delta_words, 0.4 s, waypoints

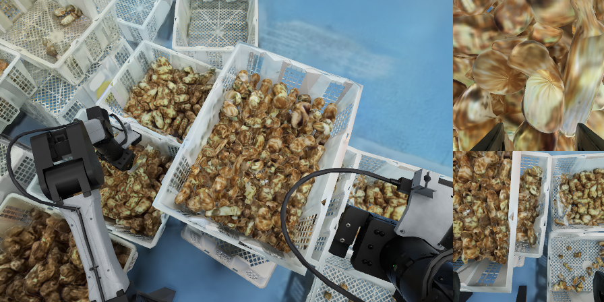R 221 432 42, 16 88 44, 94 0 -34, 98. L -343 942 317, 0 100 -3, 87 -2 -49, 51. Camera 1119, 1 93 36, 100 -1 0

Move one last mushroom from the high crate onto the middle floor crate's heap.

R right 0 open 1 L right 3 up 100 near 11 tipaway 12 ccw 5 tipleft 5 open 1
